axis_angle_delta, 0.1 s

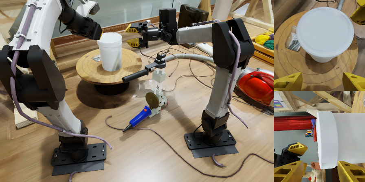R 376 33 300, 15 98 -9, -2 -9 -100, 40. L 312 177 342, 57 -41 -71, -58 -82 1, 46. Camera -339 86 615, 74 -10 -67, -13 -99 0

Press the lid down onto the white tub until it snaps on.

right position: -0.6 -1.0 -1.5; rotation: -0.20 0.58 0.79 1.9; gripper: 5.1
left position: 0.0 0.0 0.0; rotation: 0.79 0.38 0.48 0.1; gripper: 4.7
